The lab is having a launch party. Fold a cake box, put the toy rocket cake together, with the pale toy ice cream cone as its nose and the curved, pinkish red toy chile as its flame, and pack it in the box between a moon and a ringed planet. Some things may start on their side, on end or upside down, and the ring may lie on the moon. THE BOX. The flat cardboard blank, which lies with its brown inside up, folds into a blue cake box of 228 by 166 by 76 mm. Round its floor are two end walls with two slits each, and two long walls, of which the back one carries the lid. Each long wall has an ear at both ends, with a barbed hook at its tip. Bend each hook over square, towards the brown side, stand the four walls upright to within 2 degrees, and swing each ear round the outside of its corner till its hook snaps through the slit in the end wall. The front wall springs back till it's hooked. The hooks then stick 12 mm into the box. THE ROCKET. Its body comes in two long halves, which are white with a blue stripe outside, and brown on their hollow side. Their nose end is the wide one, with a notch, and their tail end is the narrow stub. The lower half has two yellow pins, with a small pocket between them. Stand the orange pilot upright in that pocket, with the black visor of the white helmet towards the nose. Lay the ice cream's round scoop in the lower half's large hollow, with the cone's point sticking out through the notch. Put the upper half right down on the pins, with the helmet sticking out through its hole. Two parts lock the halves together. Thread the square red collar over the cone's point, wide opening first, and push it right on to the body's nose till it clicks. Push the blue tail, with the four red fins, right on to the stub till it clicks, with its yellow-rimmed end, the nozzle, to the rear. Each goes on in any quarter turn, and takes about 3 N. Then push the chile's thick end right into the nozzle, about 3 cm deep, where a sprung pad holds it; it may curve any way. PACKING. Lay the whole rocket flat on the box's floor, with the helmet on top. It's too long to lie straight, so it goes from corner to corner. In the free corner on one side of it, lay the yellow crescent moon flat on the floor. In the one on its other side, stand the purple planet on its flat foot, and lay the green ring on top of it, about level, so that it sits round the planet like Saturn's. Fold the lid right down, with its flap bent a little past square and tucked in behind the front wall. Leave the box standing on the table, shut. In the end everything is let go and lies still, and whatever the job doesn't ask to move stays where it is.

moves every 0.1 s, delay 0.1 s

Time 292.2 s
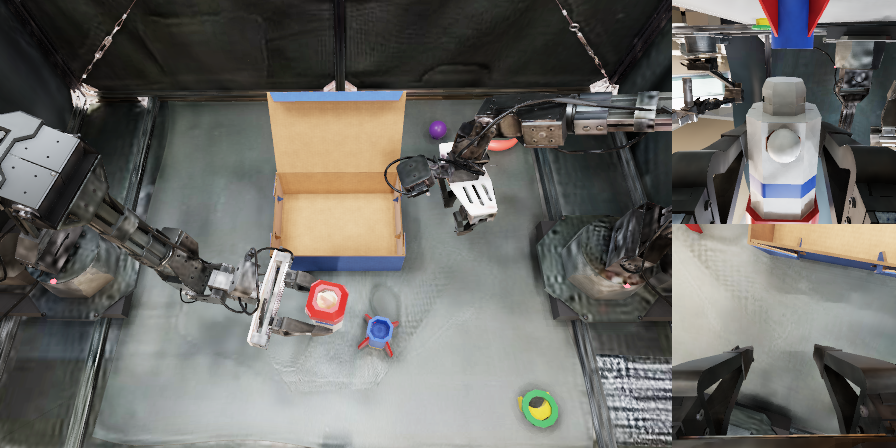C564 R545685341493597478518480404052 L494679296597501476524501597048

R519504524498500505500 L537490494500500499490
R523504533497501506500 L543489495
R516503523498502504500 L531490497
R515504522498503504500 L523491498
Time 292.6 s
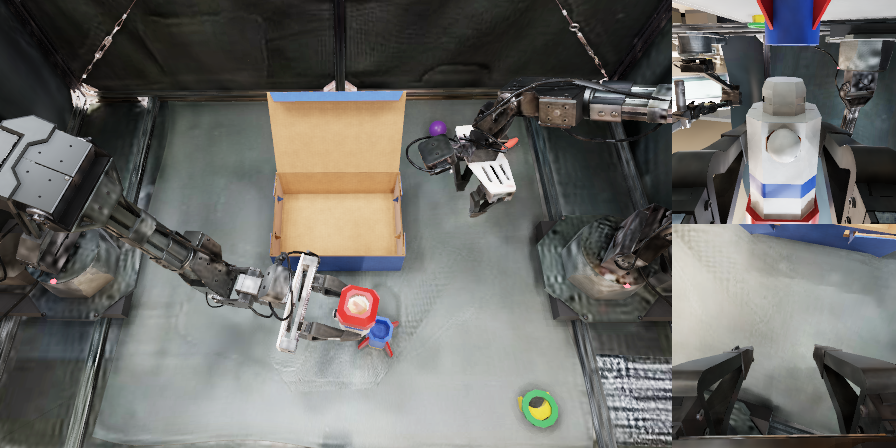C564 R551685350488596477521480404052 L505678294597502476524500597048

R518506524498502505500 L522492498
R522506533498503506500 L525492498
R517505523498504504500 L519491500
R517506521498503504500 L512495501
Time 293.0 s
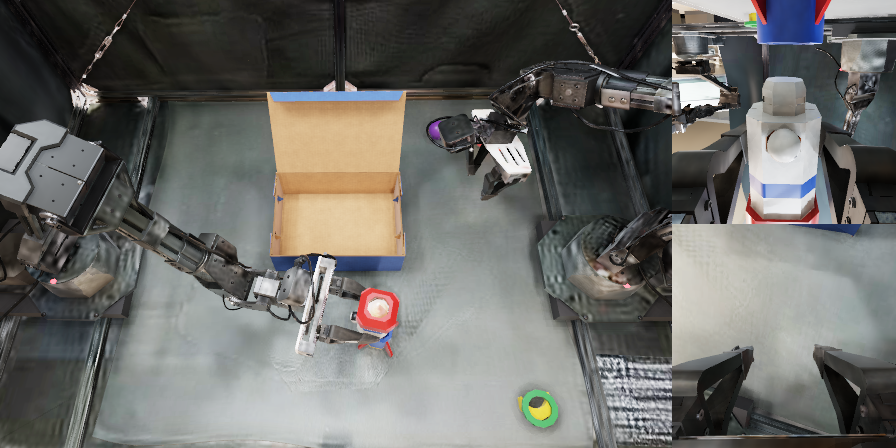C564 R558687359481595476521480404052 L512678293597502476524500597048

R520508524499502506500 L507497501
R525509531499503507500 L506499501
R518508521498504504500 L505496500
R517509520498502504493 L505496501
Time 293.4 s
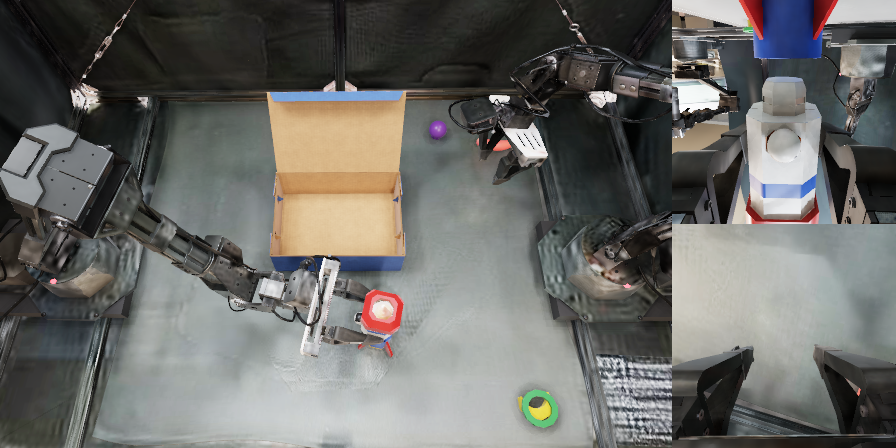C564 R564688368474594478521483404052 L513680293597503476524500597048

R517510524499500506493 L505496501
R522511532499502507500 L505498501
R515508524499503505500 L506495501
R515507524501502505492 L506493501
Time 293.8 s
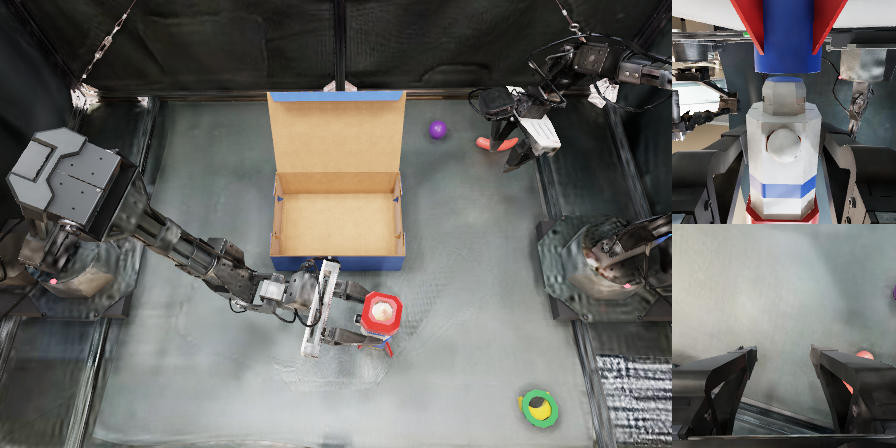C564 R571691375468592477522484404046 L513682293597503476524500597048

R517508527502500507492 L505491501
R524510534502501508500 L505492501
R517507524501502505500 L505491501
R515508523502501505500 L505491501
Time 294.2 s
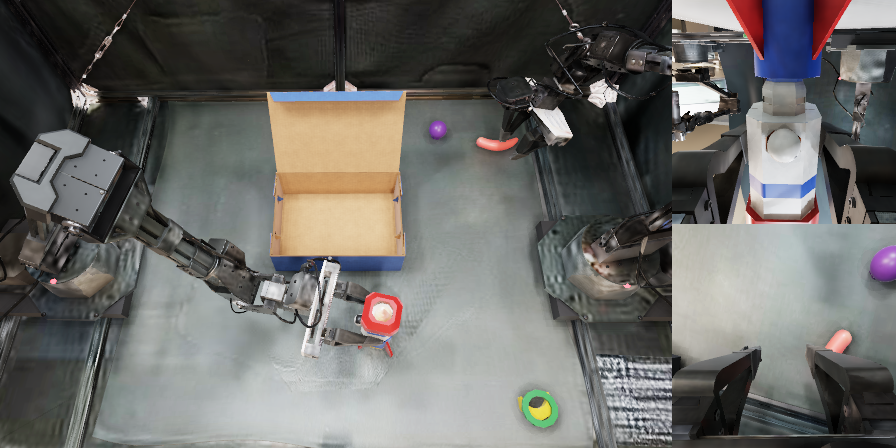C564 R577694384462590480524488404038 L513683293597503476524500597048

R514509524503499506500 L505490501
R517509526503500506500 L505490501
R515508523503500505500 L505492501
R511506518502500504500 L503494501
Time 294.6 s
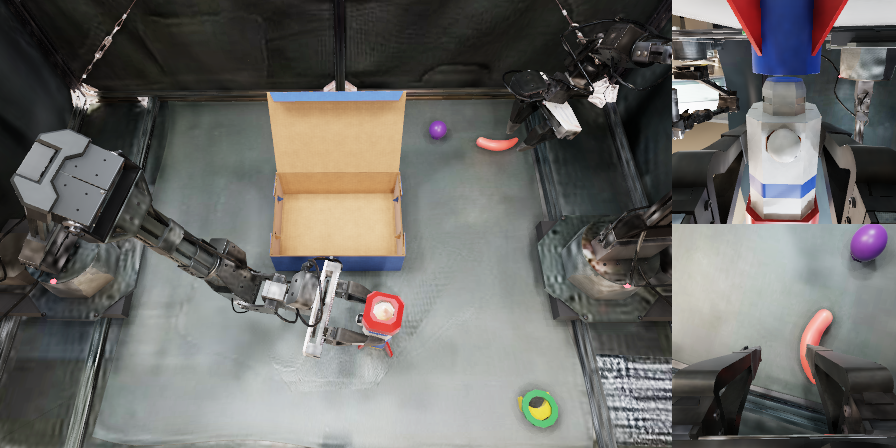C564 R582697391457589482527494404038 L514682293597502476524500597048

R509505515501500504500 L501497500
R508505513501500503500 L500497500
R507504511501500503500 L500498500
R506503510 L500498500
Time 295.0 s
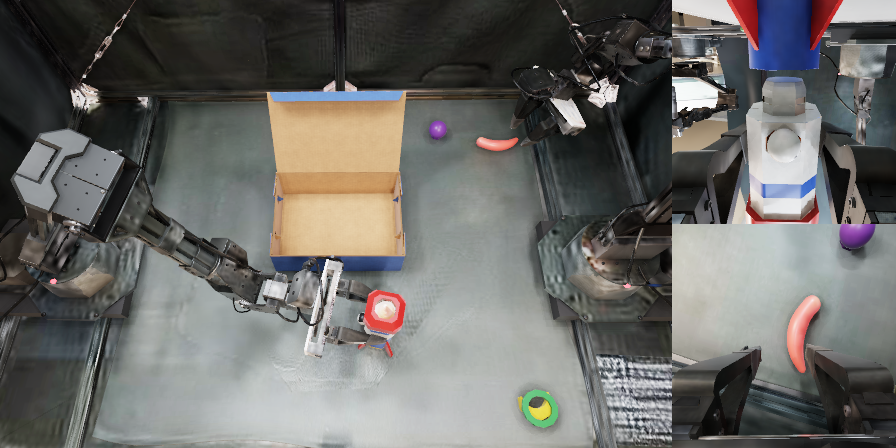C564 R585699395455588484529497404038 L514681293597501476524500597048

R506503510501501502500
R506503509501501503500
R506503509501500503500
R505502507
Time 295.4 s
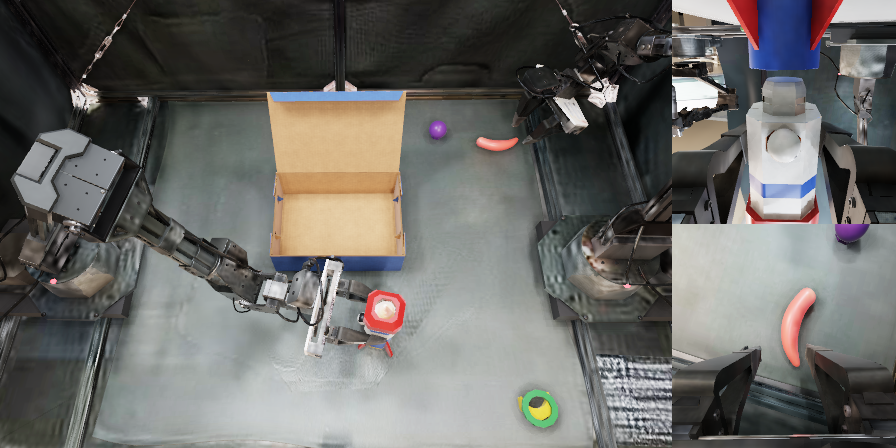C564 R587700397454587485530499405038 L514681293597501476524500597047

R503501505
R501500503
R501500503
R500500503
R500500503
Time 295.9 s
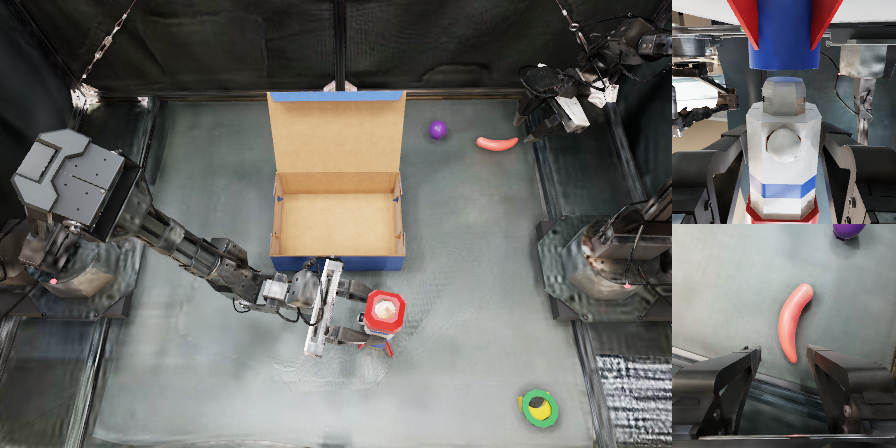C564 R587700398453587485530500405038 L514681293597501476524500597047

R501500502
hold
hold
hold
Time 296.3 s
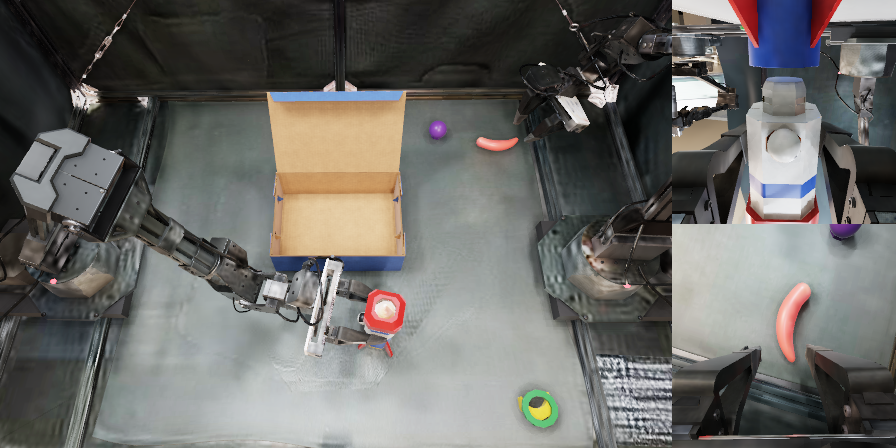C564 R588700398452586485529500404038 L514681293597501476524500597047

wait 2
L500501499
L501502500
L501502500
L502504500500501499490
L501506500
L501508501
L500510500
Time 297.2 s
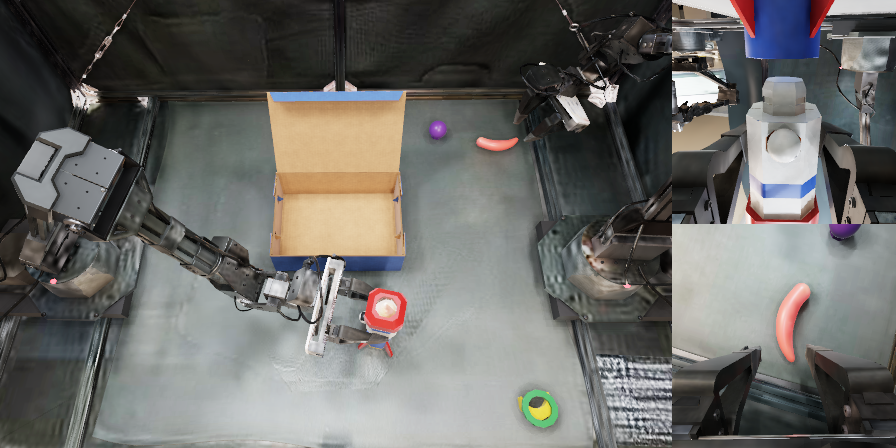C564 R588700398452586485529500404038 L515680293597498475525500597047

L500509500
L500509500
L500509500
L499508500
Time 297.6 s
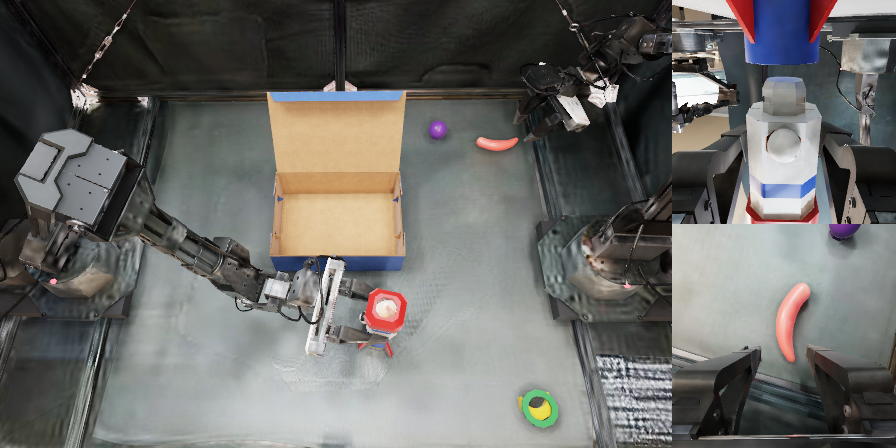C564 R588700398452586485529500404038 L515681293597499475525500597047

L500503500
L499502500
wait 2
L500502500
L500502500
L500503500
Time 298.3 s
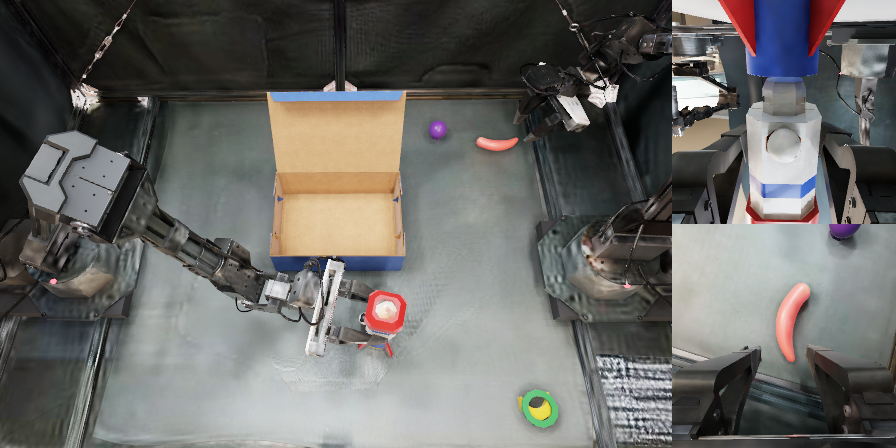C564 R588700398452586485529500404038 L515682293597500475525500597047

L500504500
L501505500
L501505500
L501505500
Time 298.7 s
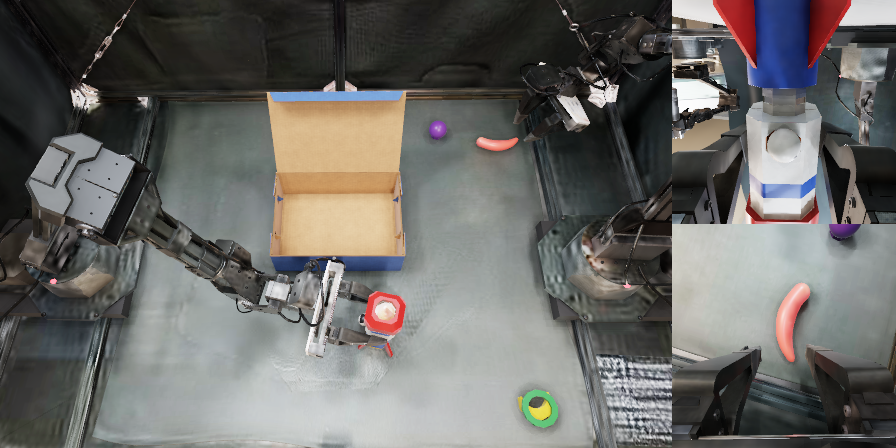C564 R588700398452586485529500404038 L515684293597500475525500597047

L500506500
L501507500
L501506500
L501507501
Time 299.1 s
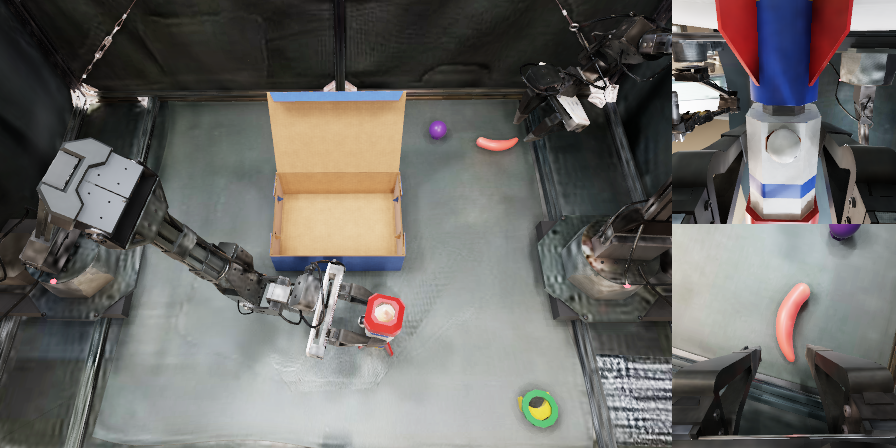C564 R588700398452586485529500404038 L515686293597500475525500597047

L500508501500499501490
L499510501501499503490
L498510500501500503490
L498510499501500503490
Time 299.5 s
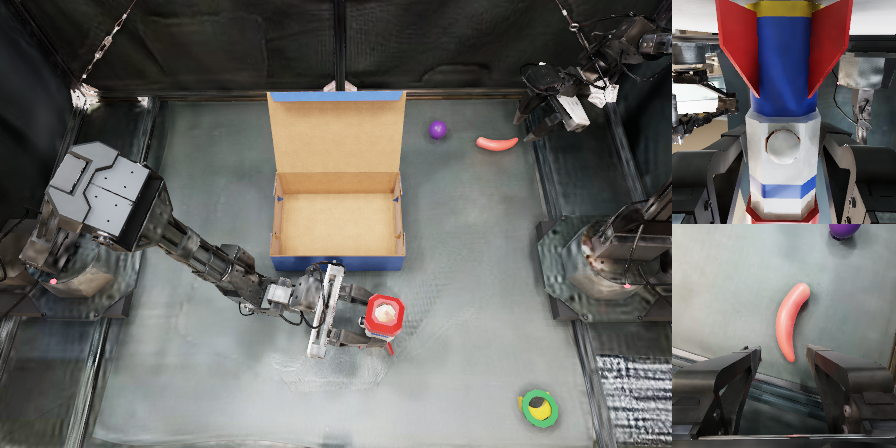C564 R588700398452586485529500404038 L515688294597500476524501597047

L497511499501500503490
L497513500501500504490
L496516499502501505490
L496518500502500506490
L495520500502500506490
L495521500502500507490
L495522500502500507490
L495522500502500507490
L495521500502500507490
L495520500502500506490
L494522500502500507490
L494522500502500507490
L494520500502500506490
L494521500502500506490
L494522500502500507490
L494521500502500506490
L494520500502500506490
L494521500502500506490
L494520500502500506490
R497505499 L495517500502501506490
R494511497 L496515500501500505490
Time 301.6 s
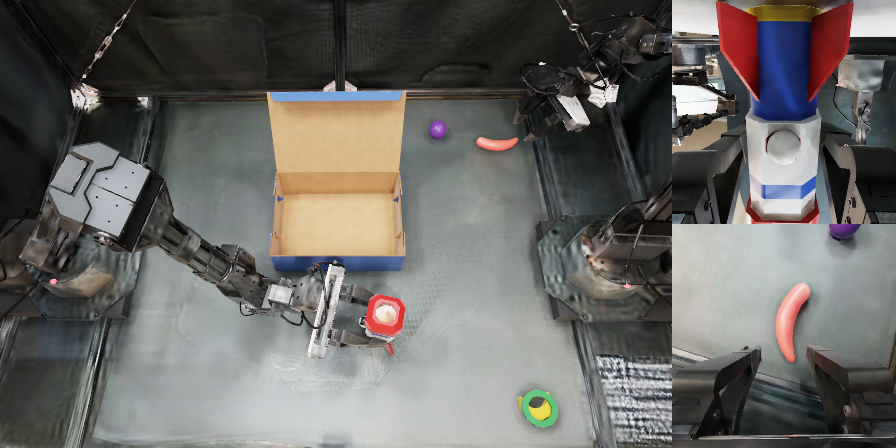C564 R588700399452587485529500404038 L515689294597501476524501597047

R489517496 L497512501501500504490
R486522493 L498508501501500503490
R485521492 L499502500501500502490
R488518492 L500496501500499501490
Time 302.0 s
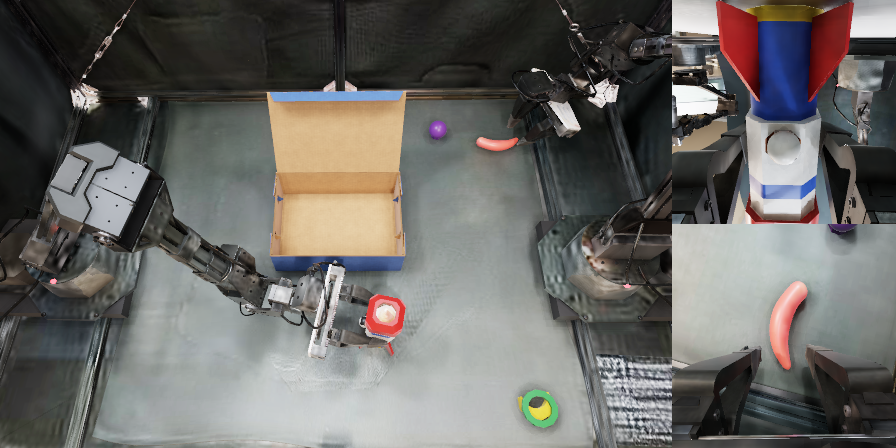C564 R585705399452587487528501404038 L515689294597501476524501597047

R492513493 L500485501
R494508493 L499475500
R495505494499500500495 L498468500502500500490
R496503494499500500495 L497466499504501500490
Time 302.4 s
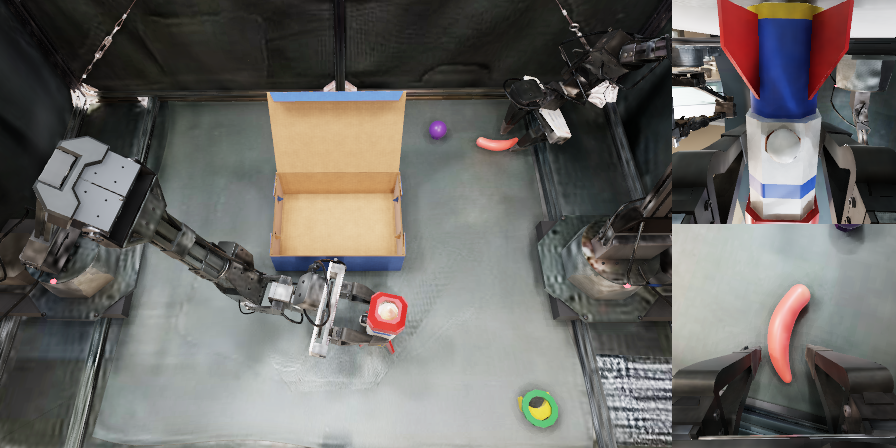C564 R583709398452587487528501404037 L515686294597503477523501597047

R497502494499499500485 L495475499510501501490
R497501494499499500487 L494486499516501503490
R497502494499499500481 L492494499519502504490
R497502494499499500487 L490497498520503505490
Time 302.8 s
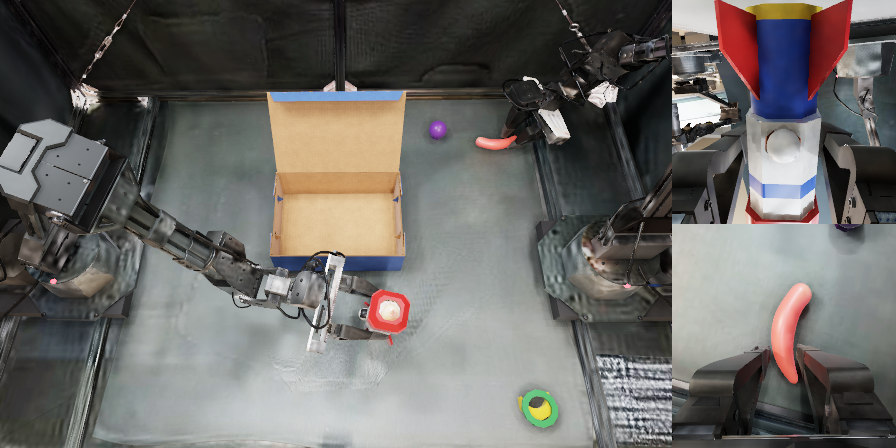C564 R583709398452587487528501404020 L515680295597509477524489596047

R498501496499499500488 L490497497520504504490
R498501496499499500488 L490497498520504504490
R498495496499499500488 L490497496520505504490
R498490496 L490498495520506504490
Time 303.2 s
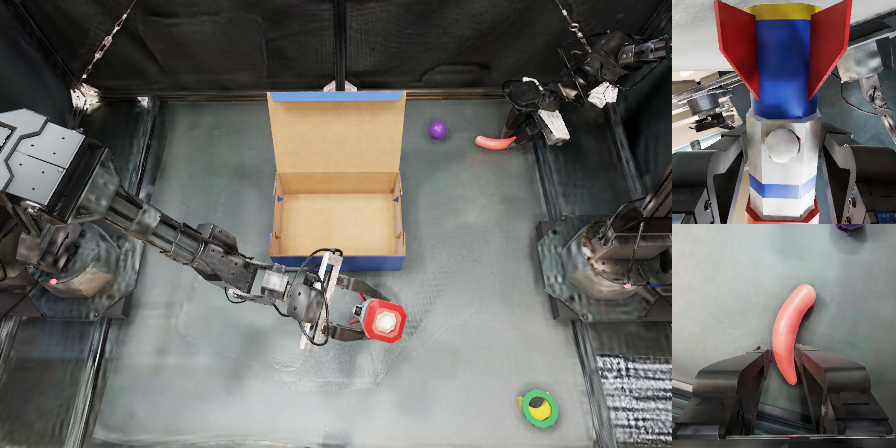C564 R583709398452587487528501404019 L512682295595521477529467590047

R499479497 L490499494520506505490
R501470501 L490499494519507505490
R501476502 L490497494519507504490
R501484505 L489497495519508504490
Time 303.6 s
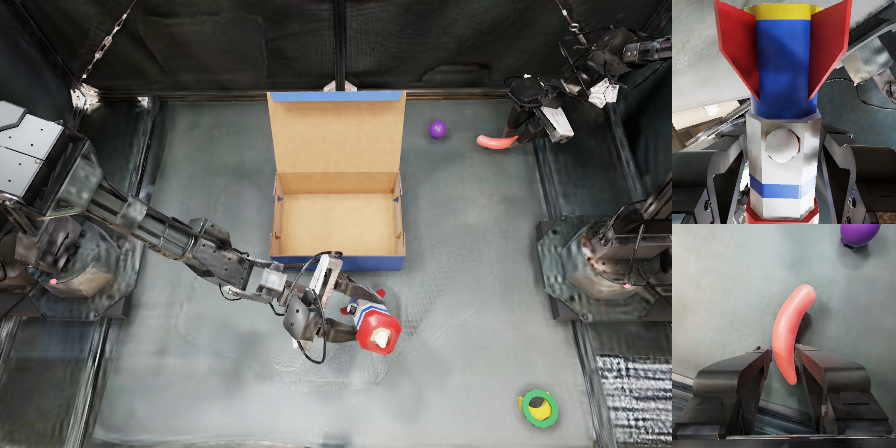C564 R582704395452586483529498404019 L510683295591534477538449577047

R501490507 L489496494518509504490
R501492508 L488497494518509504490
R501493508 L489499495519509504490
R501494508 L490498493518510504490
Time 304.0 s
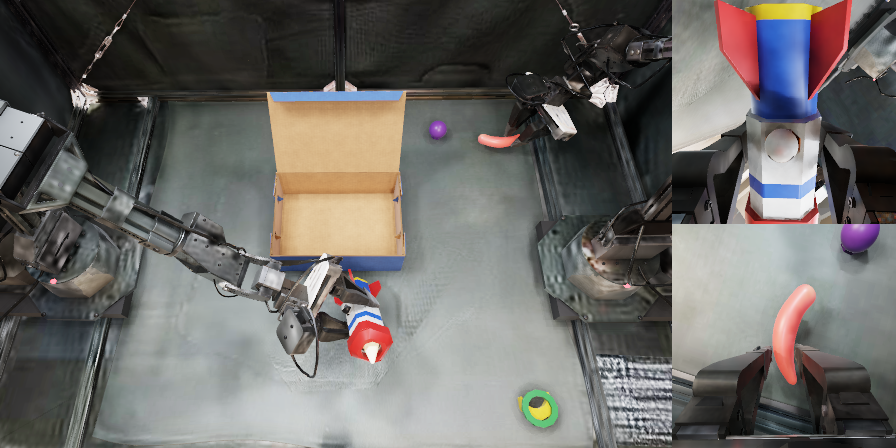C564 R582703395452586483530497405019 L506685296586545477549435558047

R500492506 L491498493517510504490
R498492502502500499490 L493497493517510504490
R492484492503499496490 L494495494517511503490
R486477482503497493490 L494494494516511503490
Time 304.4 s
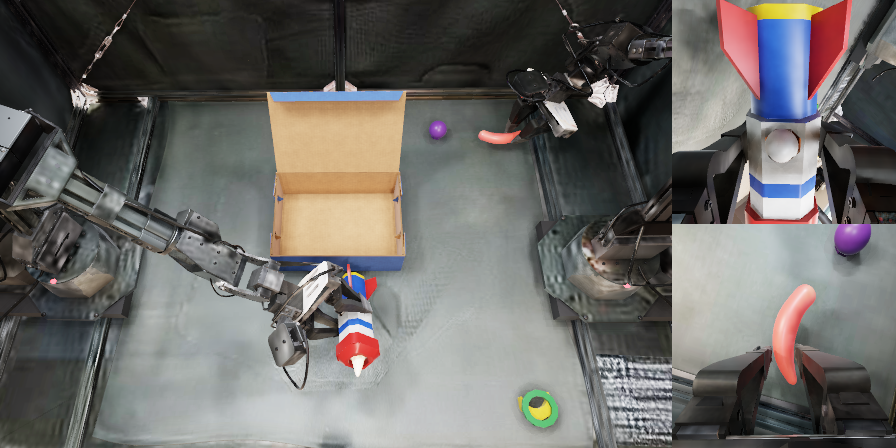C564 R582700396453587485529499404019 L503687296580556479560428536047

R488481483502496494490 L497492493510508501490
R489483479502496494490 L496492493509508502490
R490481475503497492490 L496492494511509502490
R489482475503497493490 L496492494510508501490
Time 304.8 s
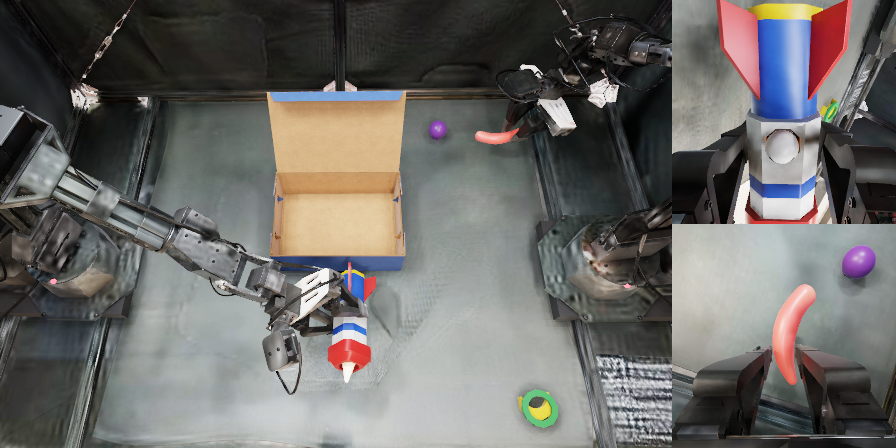C564 R577693390461591487532500405019 L501688296575563479566427518047

R486484474504495493490 L495492494510508502490
R486485472504495492490 L495492493510509502490
R486488474503494493490 L496491493509509502490
R486487473504494494490 L496493493510509502490
